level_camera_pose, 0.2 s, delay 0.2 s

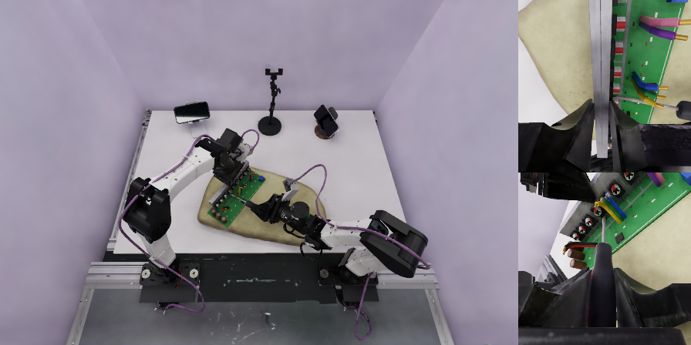R -3 862 363, -75 24 62, 56 74 39, 26. L -111 858 466, 17 95 25, 82 0 -57, 16. Camera 970, 0 86 51, 100 0 0
R499715341425524562556574539026 L472714366517595525582500443016

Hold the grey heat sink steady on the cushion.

R498712342424521562553574540000 L471720361513598516582498443000
